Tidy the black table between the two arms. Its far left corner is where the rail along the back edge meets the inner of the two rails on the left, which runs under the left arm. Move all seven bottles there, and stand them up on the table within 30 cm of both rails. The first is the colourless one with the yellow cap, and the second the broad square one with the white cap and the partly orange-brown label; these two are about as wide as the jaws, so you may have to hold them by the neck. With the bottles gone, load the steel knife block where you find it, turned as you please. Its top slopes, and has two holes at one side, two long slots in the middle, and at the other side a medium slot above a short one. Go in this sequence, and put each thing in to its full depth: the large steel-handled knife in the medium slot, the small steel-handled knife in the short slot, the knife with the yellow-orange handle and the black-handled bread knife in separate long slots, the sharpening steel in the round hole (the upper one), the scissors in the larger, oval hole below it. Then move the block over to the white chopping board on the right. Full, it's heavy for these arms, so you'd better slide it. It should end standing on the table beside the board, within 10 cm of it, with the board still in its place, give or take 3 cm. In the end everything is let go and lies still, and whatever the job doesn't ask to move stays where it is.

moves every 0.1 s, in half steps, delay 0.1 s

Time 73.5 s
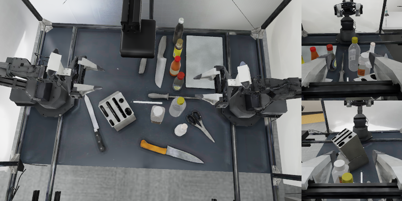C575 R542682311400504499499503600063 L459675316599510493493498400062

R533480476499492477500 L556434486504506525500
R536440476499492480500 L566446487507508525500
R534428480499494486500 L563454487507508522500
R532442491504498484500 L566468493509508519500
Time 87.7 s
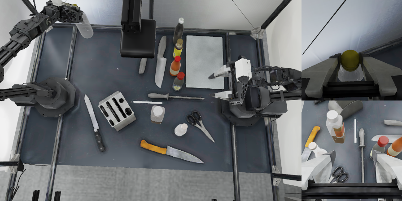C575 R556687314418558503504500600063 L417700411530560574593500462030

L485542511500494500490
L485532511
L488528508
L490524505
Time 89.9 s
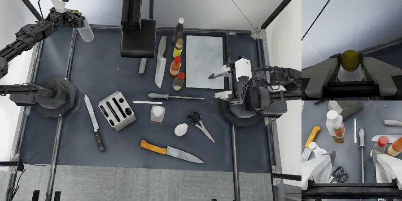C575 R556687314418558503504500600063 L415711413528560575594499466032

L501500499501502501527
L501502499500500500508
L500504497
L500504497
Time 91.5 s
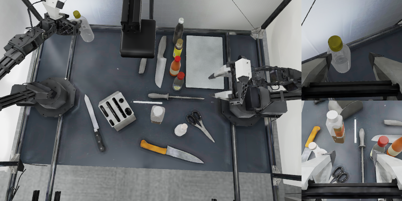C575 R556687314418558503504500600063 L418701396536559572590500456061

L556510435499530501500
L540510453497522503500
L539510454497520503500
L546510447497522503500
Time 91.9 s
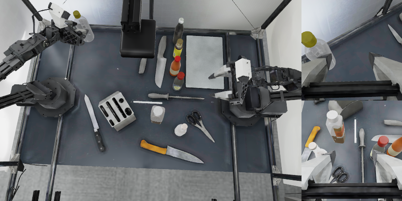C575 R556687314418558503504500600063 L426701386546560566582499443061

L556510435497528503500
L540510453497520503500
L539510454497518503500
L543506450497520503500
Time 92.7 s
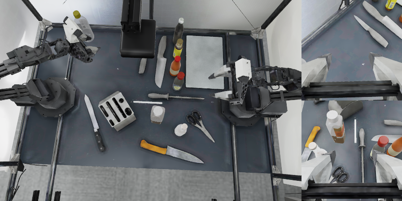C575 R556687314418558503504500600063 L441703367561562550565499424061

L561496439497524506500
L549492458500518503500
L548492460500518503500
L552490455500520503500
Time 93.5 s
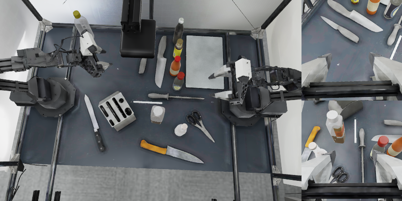C575 R556687314418558503504500600063 L456702349568566533545499411061

L564490439497524503500
L549490455499518501500
L547492454500518503500
L551494447500520503500
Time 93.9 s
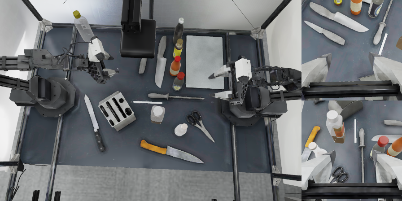C575 R556687314418558503504500600063 L464702340570567525535498406061

L561496433500526503500
L547494451501518501500
L547494451500518500500
L551494444500522500500
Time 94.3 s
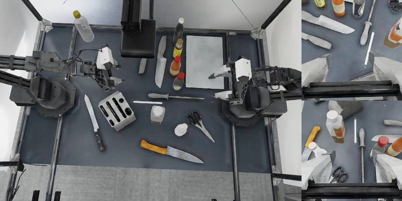C575 R556687314418558503504500600063 L472702331571569516523499403061

L558496434501526501500
L546494450500518500500
L544494448500520500500
L551496441500522500500
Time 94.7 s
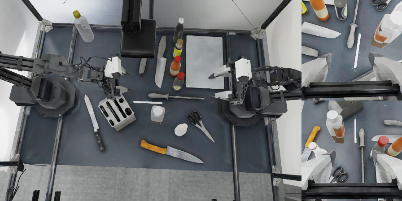C575 R556687314418558503504500600063 L479703322571570507511499401061

L556500429501526501500
L543498444501520499500
L544496446501520499500
L547496445500520500500
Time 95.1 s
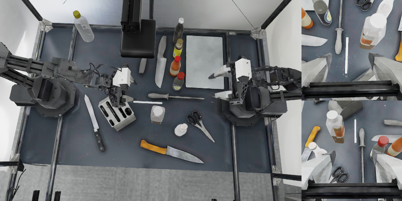C575 R556687314418558503504500600063 L486704312570572499498500400061

L547496443500520500500
L539494449499518499500
L528492466500512497500
L526498478500508497500
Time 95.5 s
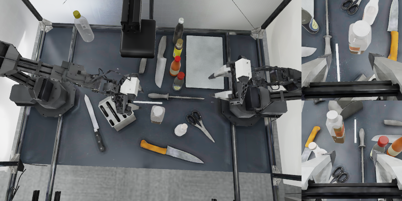C575 R556687314418558503504500600063 L492705304568572491487500401061

L527502482
L526502483
L525498485500504497500
L522498485
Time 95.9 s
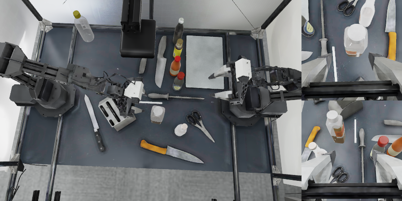C575 R556687314418558503504500600063 L495707302568573489485500401061

L522496488500504497500
L521496486501506496500
L521498486500504497500
L518492489
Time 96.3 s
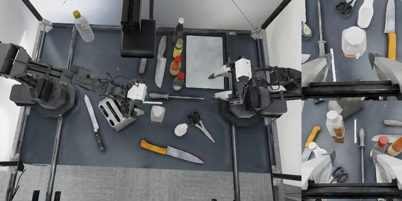C575 R556687314418558503504500600063 L497709300567573488483500401061

L514490491
L510488492
L508490494
L507488495
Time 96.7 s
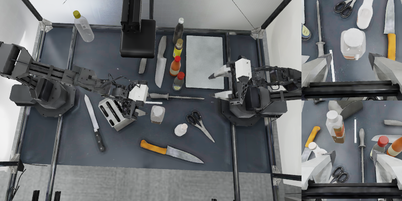C575 R556687314418558503504500600063 L498709300567573488483500402061

L507490493
L507490495
L504494498
hold
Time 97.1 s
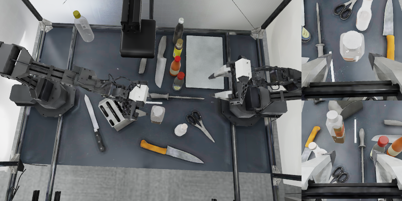C575 R556687314418558503504500600063 L499708299568572488482500402061

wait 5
L517514494
L532530489499502499500
L528526487
L525526490
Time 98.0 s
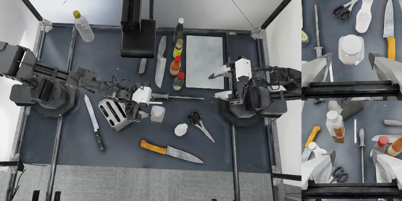C575 R556687314418558503504500600063 L502711298568572487481500402061

L524522495
L524524492
L518516495
L515512498
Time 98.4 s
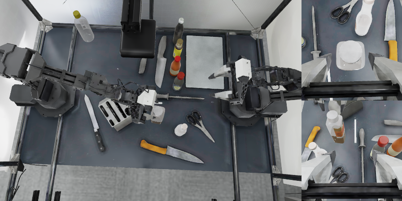C575 R556687314418558503504500600063 L506715297568572486481499402061

L513510498
L511510497
L511512497
L511510499
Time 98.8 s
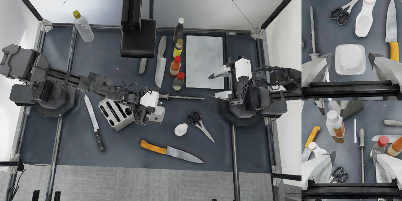C575 R556687314418558503504500600063 L508718296568572486481499402061

L511508499
L506506500
hold
hold
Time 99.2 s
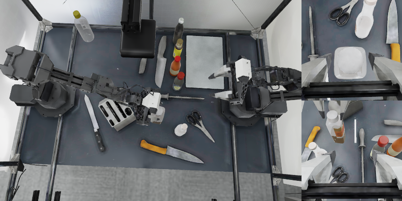C575 R556687314418558503504500600063 L510719296568572486481499402061

hold
L501496501501500499460
L501496501501500499460
L500496500500500500460
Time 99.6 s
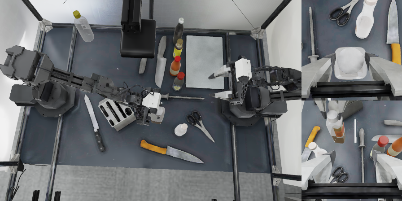C575 R556687314418558503504500600063 L510719296568572487481500402044

L500498500500500500461
L500498500500500500461
L500498500500500500461
hold
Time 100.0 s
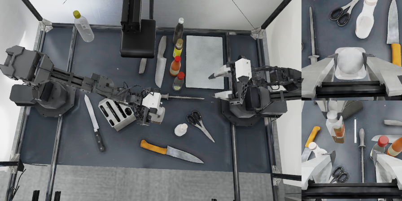C575 R556687314418558503504500600063 L510719296568572487481500402040

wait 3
L500472500
L500448500
L492420515500494497490
L484394529498488493490
L473408551498480490490
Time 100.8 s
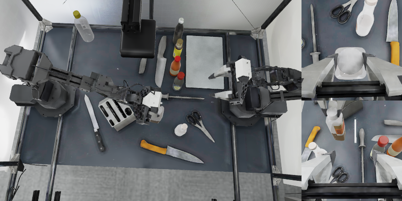C575 R556687314418558503504500600063 L509715297566575488483500402040

L463440567500476492490
L456470584501474496490
L464486570501480499490
L463490567501480499490
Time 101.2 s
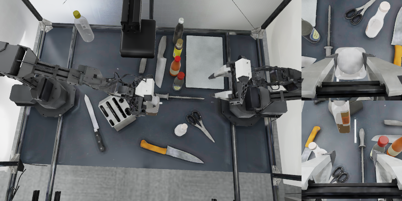C575 R556687314418558503504500600063 L503706306569573496495500400040

L456490569500478497490
L450490579500474497490
L462492565501480499490
L462492565503480497490
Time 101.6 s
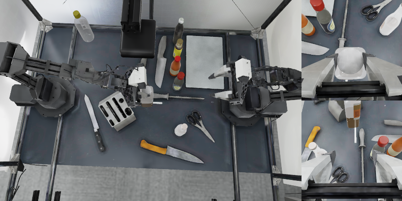C575 R556687314418558503504500600063 L497705316569573505508499400040

L455494567501478499490
L447494579501474499490
L460494564501480499490
L458498561503480500490
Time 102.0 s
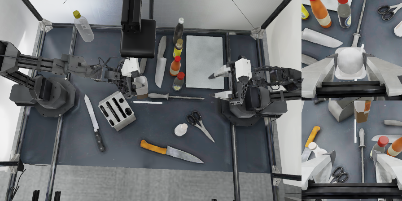C575 R556687314418558503504500600063 L491704326568572514520499402040

L448500563503478500490
L440500572501474499490
L452500559503482500490
L449504556501482501490
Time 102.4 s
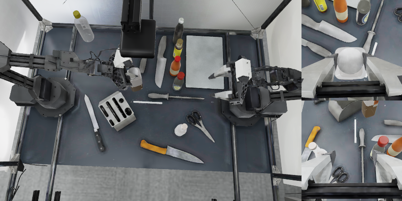C575 R556687314418558503504500600063 L483704336566572522532499405040

L440506554501480501490
L431506561501476501490
L447508549501480501490
L444510546501480501490
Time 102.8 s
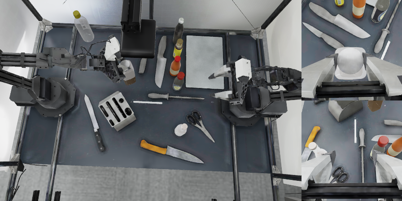C575 R556687314418558503504500600063 L476704343564572528541499409040

L434510546501480501490
L423512552501478501490
L440512542501482501490
L438516538501482501490
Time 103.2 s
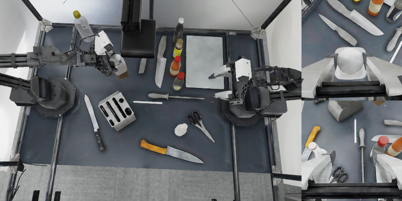C575 R556687314418558503504500600063 L466704350560571535551499414040

L431518537500482503490
L420516543502478504490
L438516535502482504490
L441518535502484504490
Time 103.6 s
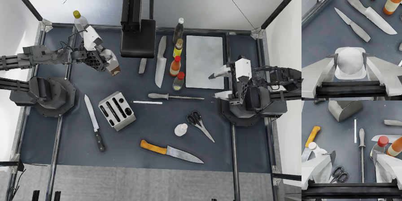C575 R556687314418558503504500600063 L454705357556571543561499421040

L434520540500482506490
L422520550499478504490
L441518538499482504490
L442516539500482503490
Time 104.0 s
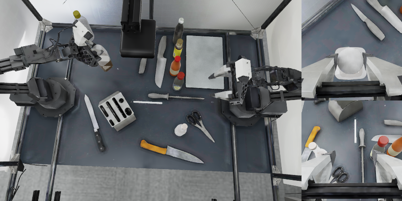C575 R556687314418558503504500600063 L443705363551571549569499428040

L441516544499482504490
L430518556499478504490
L447518544499482504490
L450514543499482501490
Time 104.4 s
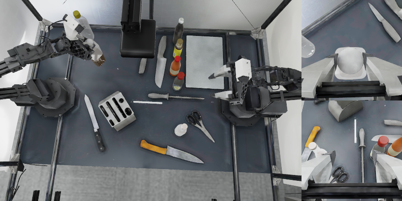C575 R556687314418558503504500600063 L435706370546571553576500434040

L449514551497482503490
L438514562499476501490
L453514549499480501490
L456514549496482502490
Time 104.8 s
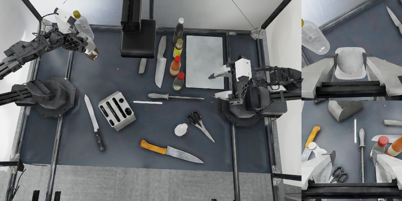C575 R556687314418558503504500600063 L425706379539570559583500445040

L453516552496482502490
L446512562497478500490
L463506547500482500490
L479520532500488500490
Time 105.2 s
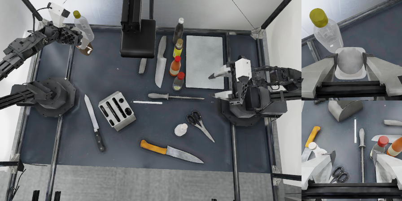C575 R556687314418558503504500600063 L417707387533572562588500453040

L488532525499494501490
L487540520499494501490
L485542513496494502490
L489538506
